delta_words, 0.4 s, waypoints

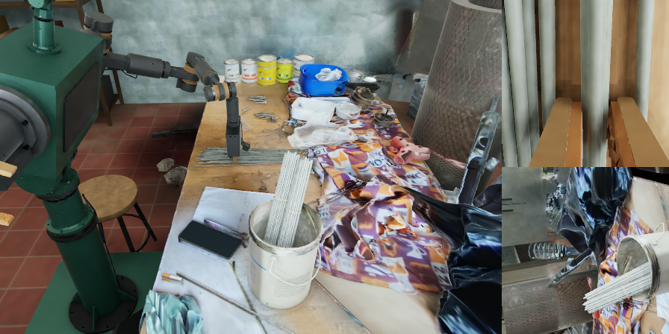R -297 276 329, 92 39 3, -39 92 -3, 72. L -60 757 1099, 1 100 0, 0 0 -100, 7. Camera 772, 0 58 81, 100 0 0

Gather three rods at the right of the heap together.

R right 0 close 1 L left 28 up 11 near 2 close 5
